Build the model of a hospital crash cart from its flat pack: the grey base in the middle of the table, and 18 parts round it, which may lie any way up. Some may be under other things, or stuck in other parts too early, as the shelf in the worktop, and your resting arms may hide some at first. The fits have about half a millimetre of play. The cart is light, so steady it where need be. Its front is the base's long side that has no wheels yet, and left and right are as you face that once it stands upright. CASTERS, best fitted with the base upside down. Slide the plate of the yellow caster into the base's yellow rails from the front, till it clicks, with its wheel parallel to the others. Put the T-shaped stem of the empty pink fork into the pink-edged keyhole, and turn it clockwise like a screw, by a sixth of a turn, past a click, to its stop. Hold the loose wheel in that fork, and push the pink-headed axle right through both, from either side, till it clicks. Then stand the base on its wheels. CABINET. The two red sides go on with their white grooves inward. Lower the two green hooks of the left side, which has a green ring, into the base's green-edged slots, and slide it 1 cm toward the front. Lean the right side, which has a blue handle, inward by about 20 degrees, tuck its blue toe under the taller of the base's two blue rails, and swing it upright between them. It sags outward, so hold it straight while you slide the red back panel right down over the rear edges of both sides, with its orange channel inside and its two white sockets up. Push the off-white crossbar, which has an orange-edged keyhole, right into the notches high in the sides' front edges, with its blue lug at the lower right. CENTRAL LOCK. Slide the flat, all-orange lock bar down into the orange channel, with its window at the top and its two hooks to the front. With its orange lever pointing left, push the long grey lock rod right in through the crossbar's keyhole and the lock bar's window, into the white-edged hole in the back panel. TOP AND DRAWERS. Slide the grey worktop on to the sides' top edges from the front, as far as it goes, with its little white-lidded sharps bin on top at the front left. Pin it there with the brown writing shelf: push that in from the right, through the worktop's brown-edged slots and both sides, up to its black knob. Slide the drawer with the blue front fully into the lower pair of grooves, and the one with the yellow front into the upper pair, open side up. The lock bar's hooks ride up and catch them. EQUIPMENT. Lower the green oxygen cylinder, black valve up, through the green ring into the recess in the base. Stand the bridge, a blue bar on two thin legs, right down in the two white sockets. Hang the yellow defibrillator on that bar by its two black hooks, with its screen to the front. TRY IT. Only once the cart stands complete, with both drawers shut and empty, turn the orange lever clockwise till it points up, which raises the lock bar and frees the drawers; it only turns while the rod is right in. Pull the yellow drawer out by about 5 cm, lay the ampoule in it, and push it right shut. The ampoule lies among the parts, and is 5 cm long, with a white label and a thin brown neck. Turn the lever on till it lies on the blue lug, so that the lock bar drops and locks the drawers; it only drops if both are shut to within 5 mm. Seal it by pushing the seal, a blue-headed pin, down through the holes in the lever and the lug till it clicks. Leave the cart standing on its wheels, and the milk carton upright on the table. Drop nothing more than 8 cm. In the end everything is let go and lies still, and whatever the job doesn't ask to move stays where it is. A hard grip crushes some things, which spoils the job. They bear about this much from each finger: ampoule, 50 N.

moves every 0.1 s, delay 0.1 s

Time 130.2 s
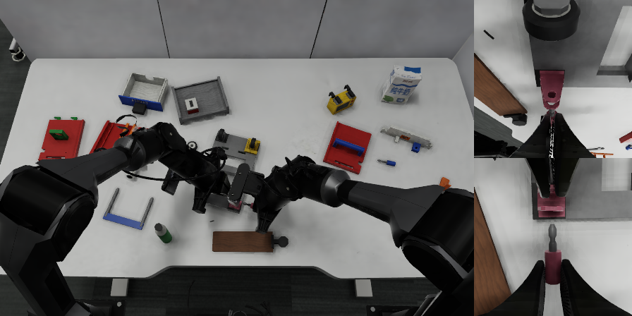C564 R510700316476597508529500596011 L495692321558580485527499596000

L493497515519507504500
L491504519523508505500
L490506520524509506514
L489506521524509506508
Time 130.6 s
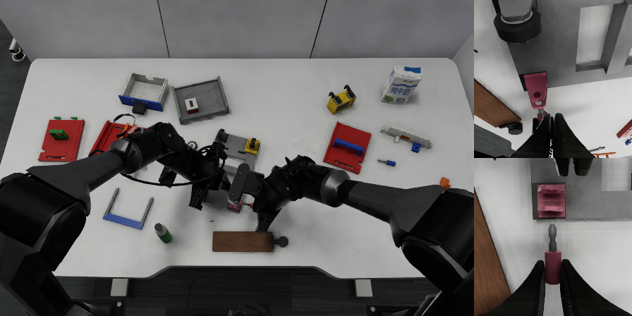C564 R510700316476597508529500596011 L494692325555584495534483593002

L489504521524509507510
L489502521524510507505
L488501521524510508511
L488500521524510509508
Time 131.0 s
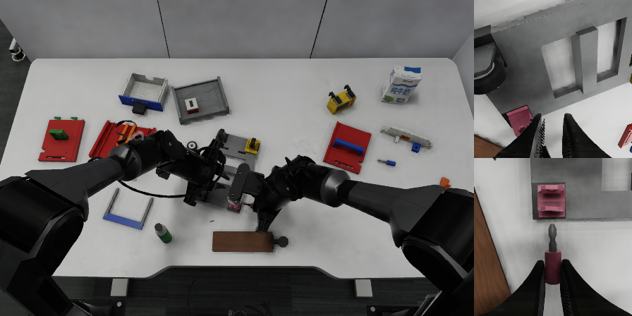C564 R510700316476597508529500596011 L490694330549586510544465583015

L488499520524510509510
L488499519523511510507
L488498518522511510510
L488497517521510510507
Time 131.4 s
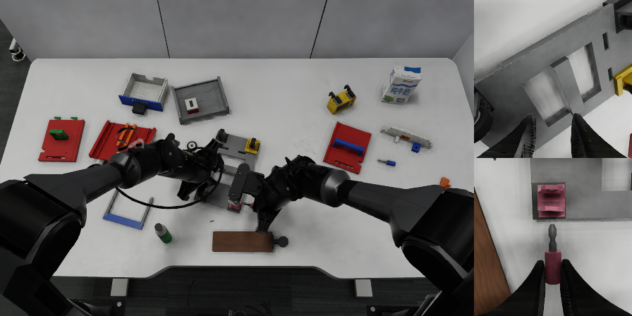C564 R510700316476597508529500596011 L487696336543587525556453568028

L489497516519510510508
L489496515518510510505
L489496514518510510508
L489496514518510510506
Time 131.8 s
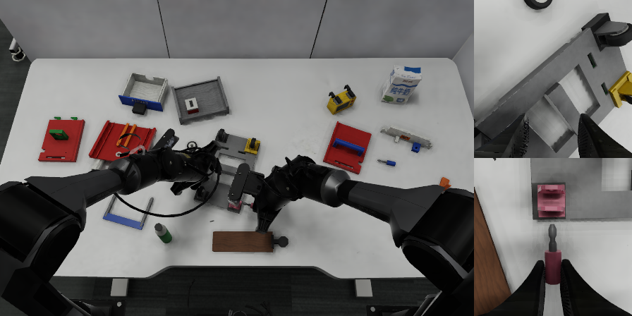C564 R510700316476597508529500596011 L483697339538585536567448553038

L489496513518510511505
L489495513519510512500
L488495513519511513500
L488494513519512514500
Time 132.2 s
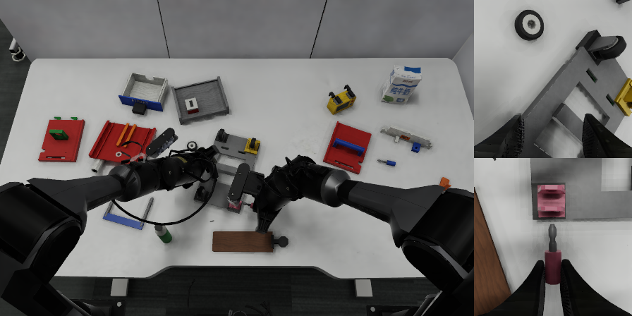C564 R510700316476597508529500596011 L479698342532582547577449537043

L488494513519512515500
L488495512518512516500
L487496510518511516500
L487497509517511516500
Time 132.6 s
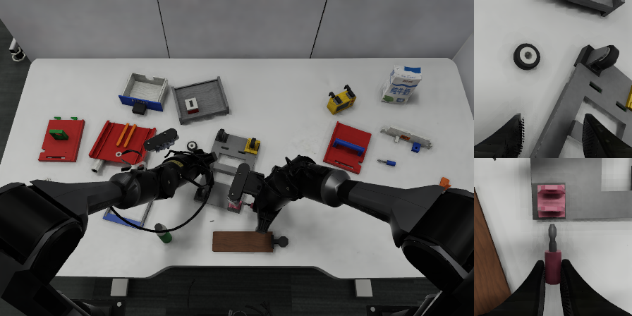C564 R510700316476597508529500596011 L476697345527578557589457517043

L487497507516511516500
L489497507516512517500
L490497506516512518500
L490497505516512518500
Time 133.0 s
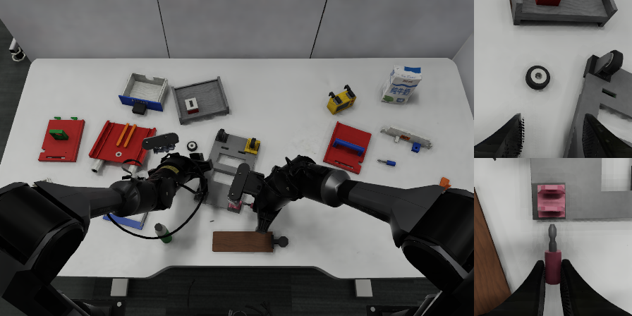C564 R510700316476597508529500596011 L471697346521572567596471501043

L491495505516512518500
L492495505515512518500
L496498509512510514500
L499501512508507509500
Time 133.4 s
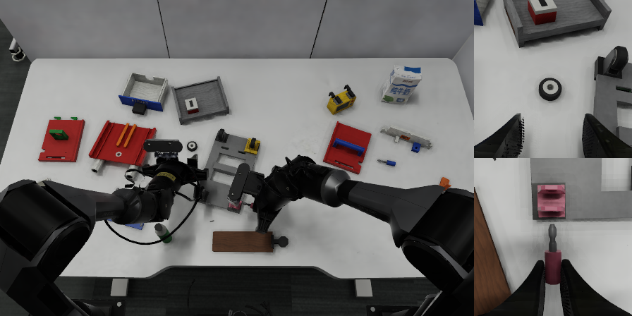C564 R510700316476597508529500596011 L468697347517565574599490486043

L501503513505504505500
L501502514504503503500
L501500515505502502500
L502499516505502502500
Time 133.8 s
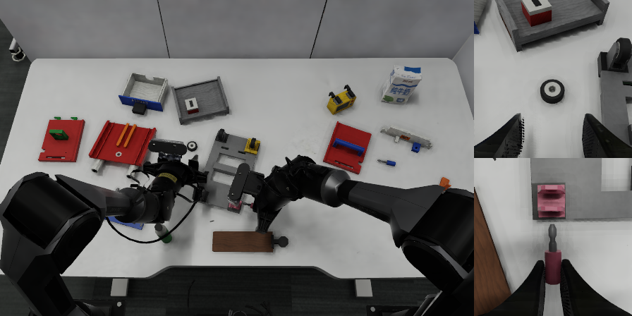C564 R510700316476597508529500596011 L468699349517563575598497481043

L502499515505501502500
L502499515505501501500
L501497512504501501500
L501495510504501500500
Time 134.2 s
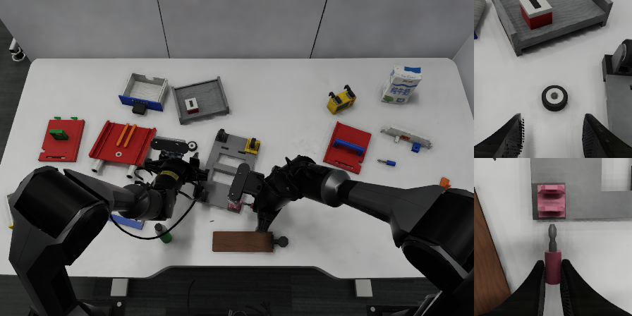C564 R510700316476597508529500596011 L468701351516562577598499480043

L501494508503501500500
L501495507503501500500
L501495507503501500500
L501495507503500500500
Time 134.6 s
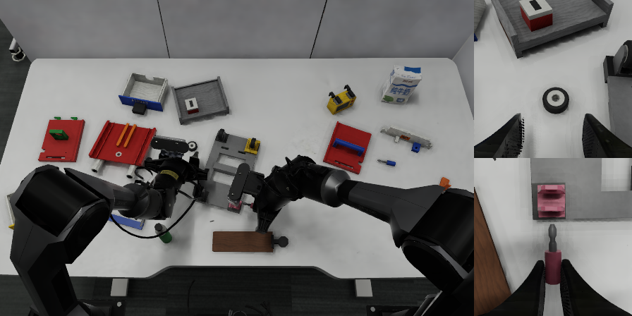C564 R510700316476597508529500596011 L468701352516562577598500479043

L502495506
L501497504
L500499502
hold
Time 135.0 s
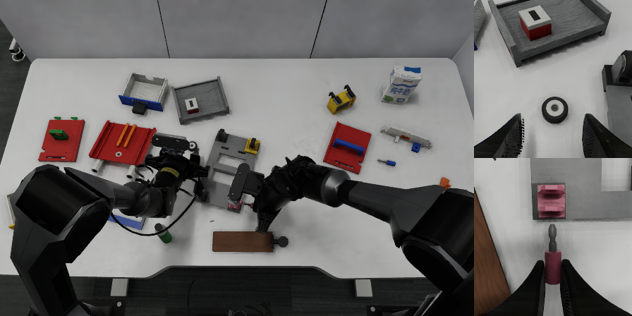C564 R510700316476597508529500596011 L468700353517560578598500479043

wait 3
L501504506
L502508511
L503510514
L502507510
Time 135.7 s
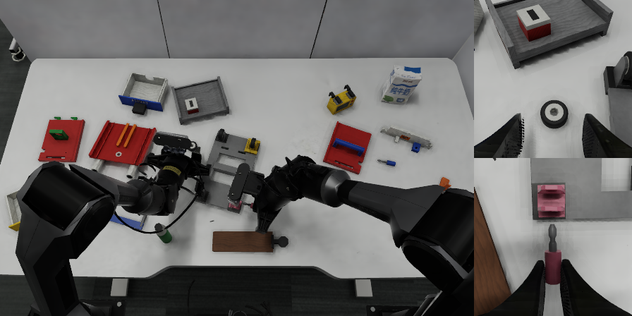C564 R510700316476597508529500596011 L469701356516560578598501479043

L503505508
L503504507
L503505507500501498500
L503505507
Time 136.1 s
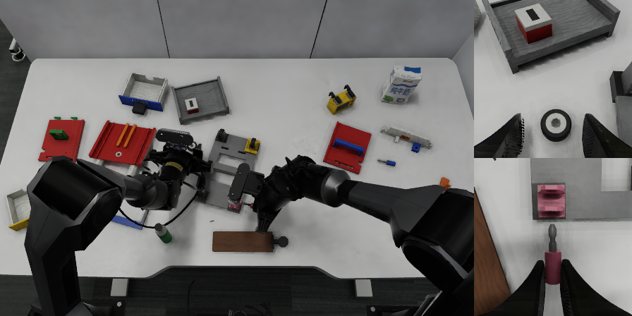C564 R510700316476597508529500596011 L469703358516560578598501480043

L503505507
L503505507
L502504505
L502502502
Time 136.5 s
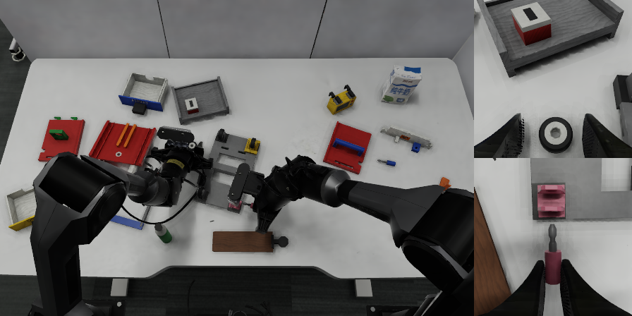C564 R510700316476597508529500596011 L470705361517560578598500479043

hold
hold
hold
L501500500500500499460
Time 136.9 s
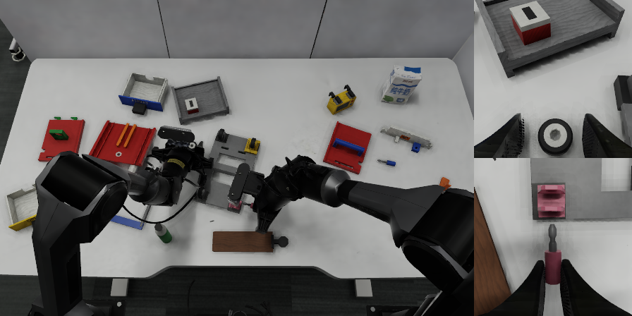C564 R510700316476597508529500596011 L470706361517560578598500479043

L501500500500500500460
L500500500500500500471
L500500500500500500477
L500500500500500500477
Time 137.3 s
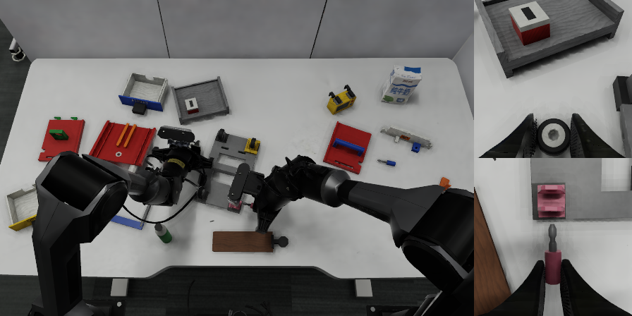C564 R510700316476597508529500596011 L470706361517560578598500479025

L500500500500500500477
L500493500
L500487500
L501478500
L501473499498499499490
L502476497496497495490
L503482496493496491490
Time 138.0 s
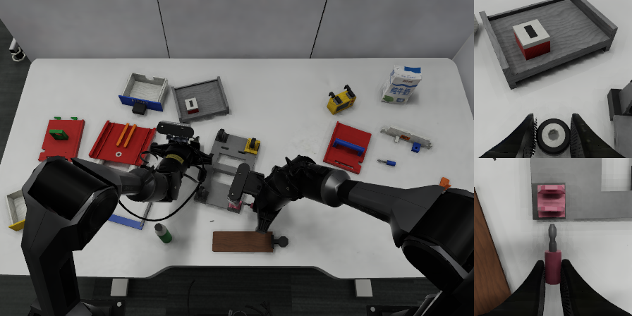C564 R510700316476597508529500596011 L470701362517560578598500479025

L506491494490494488490
L507495493488492485490
L508498492487490483490
L509498492486489482490
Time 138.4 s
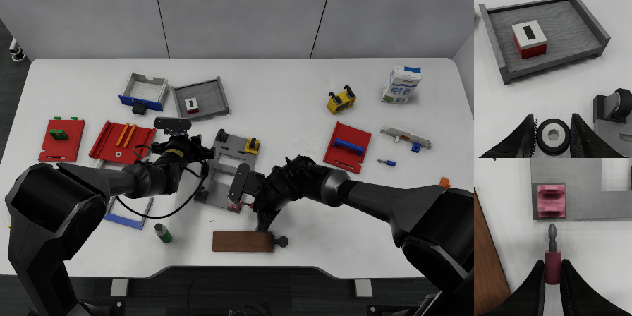C564 R510700316476597508529500596011 L472697360520565573598486486025

L510497491485489482490
L510496490485489482490
L511495489485489482490
L512495489484489482490
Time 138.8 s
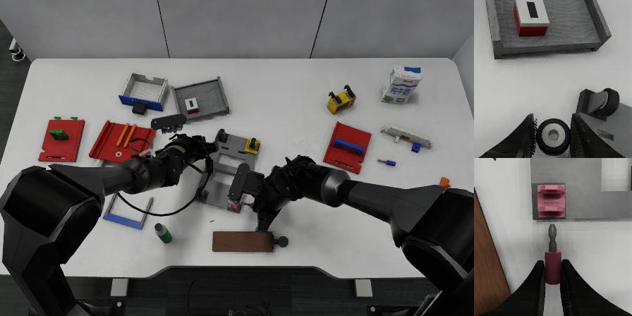C564 R510700316476597508529500596011 L475698358524572565595468501024

L513494488484489483490
L513494486484489483490
L513494485483489484490
L513494484483489484490
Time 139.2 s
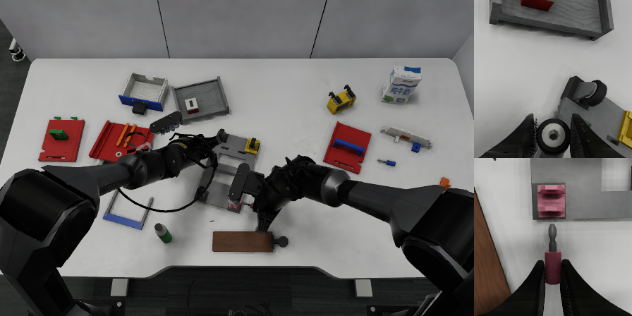C564 R510700316476597508529500596011 L478697354529578556587454519024

L514494483482489484490
L514493482482490485490
L514493482482491486490
L513493481482492487490
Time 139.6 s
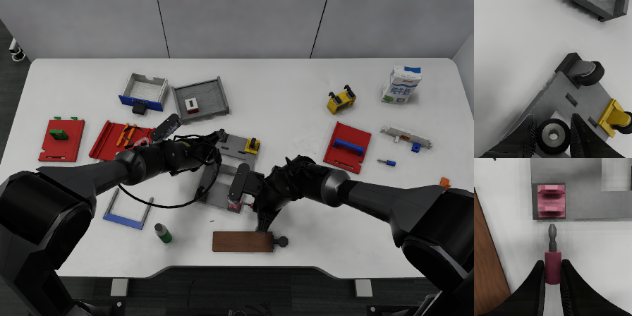C564 R510700316476597508529500596011 L482697350535582544575447540024

L513494480481491488490
L514493478480490488490
L514493477479490488490
L513493476479491489490
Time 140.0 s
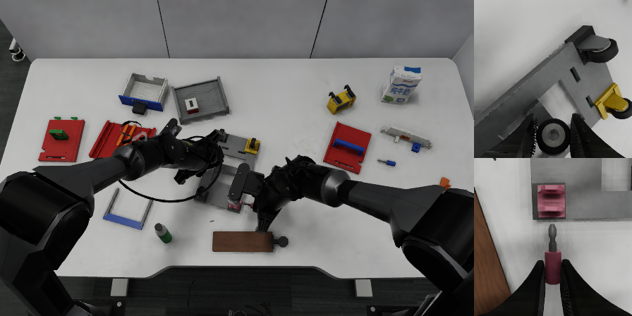C564 R510700316476597508529500596011 L486696344541586532563448558024

L513492475479491489490
L513492475478491490490
L512491474478491490490
L512491474477491491490
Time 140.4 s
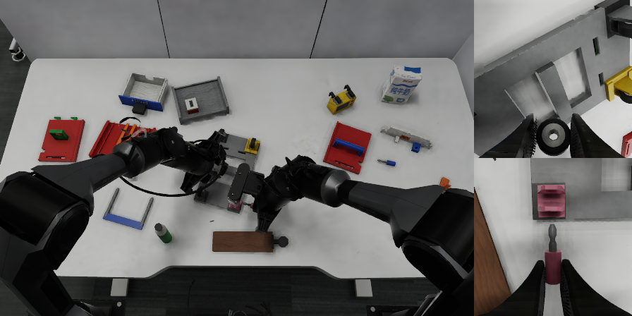C564 R510700316476597508529500596011 L489696338546587520553456573024

L512491473477492492490
L512490473476492492490
L511490472476492493490
L511490471475492493490
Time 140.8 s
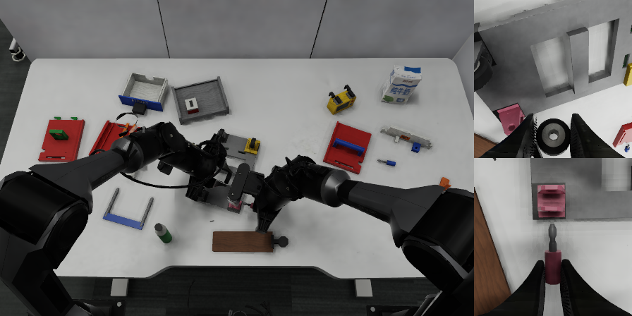C564 R510700316476597508529500596011 L492693332551586505541470586024

L510490472476493494490
L510491473477494495490
L508504478482496496490
L506516483486497497490
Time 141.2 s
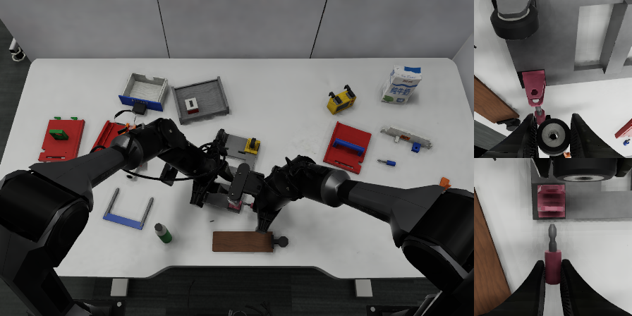C564 R510700316476597508529500596011 L495691324556582489531491595024

L504515489491499498490
R502493499500501500490 L501509490494500498490
R504487499 L500503493497500499490
R505484498499502499490 L500501493497501499490
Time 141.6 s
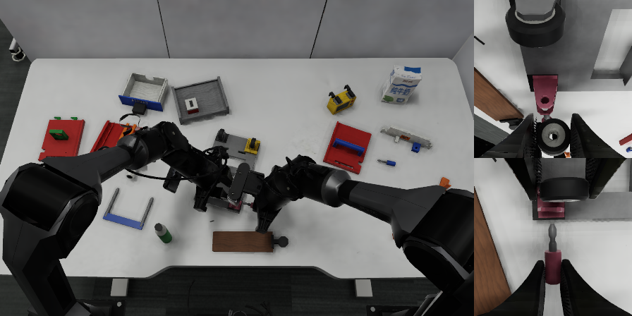C564 R510700316475597508529499596011 L496694322557581485528498596024

R505489497 L500501493497501499490
R502498498 L500501493
R499504500 L501500494
R498507502 L501500494
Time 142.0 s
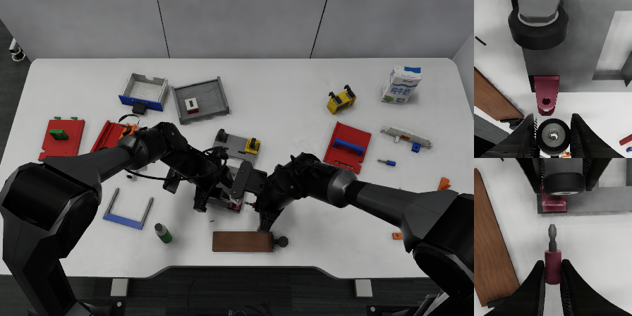C564 R511696315476597507531501595011 L496695322558580484528499596024

R497509503 L500500496
R496511503 L500500497
R496512502
R496509502
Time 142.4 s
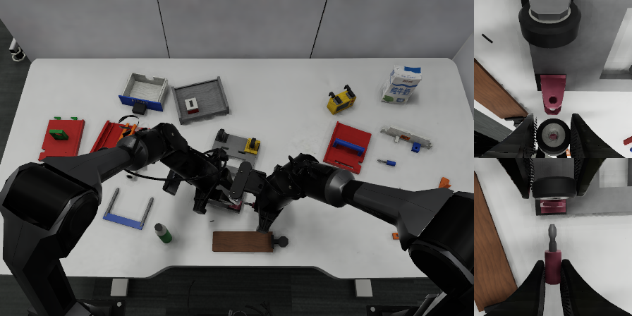C564 R511698315476597507531501595011 L496695321558580482529500596024

R497507501
R498505501
R499504501
R499504501
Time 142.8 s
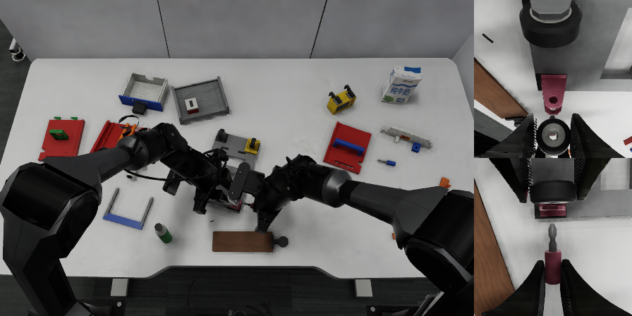C564 R510699315476597508531500595011 L496695320558580482529500596025

R499504500
R499503500
hold
hold
hold
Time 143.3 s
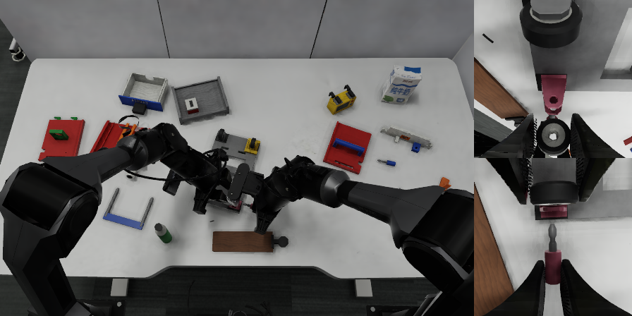C564 R510700315476597507531500595011 L496695320558580482529500596025

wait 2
L501501500
L501502499
L501503499
L501504499
L501504500501501501490
L501504501
L500504501
